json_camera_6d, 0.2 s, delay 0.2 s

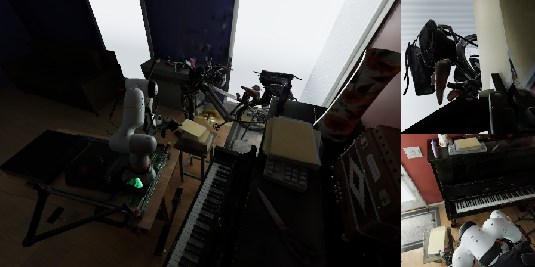R -175 -74 1554, 94 -4 33, -20 73 65, 4. Camera 1102, 0 -71 -70
{"arm": {"position": [-0.175, -0.074, 1.554], "rotation": [0.270, 0.678, -0.684, -0.197, 0.734, 0.650], "gripper": 0.004}}

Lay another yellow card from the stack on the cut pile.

{"arm": {"position": [-0.152, -0.117, 1.517], "rotation": [0.262, 0.676, -0.689, -0.182, 0.736, 0.652], "gripper": 0.000}}
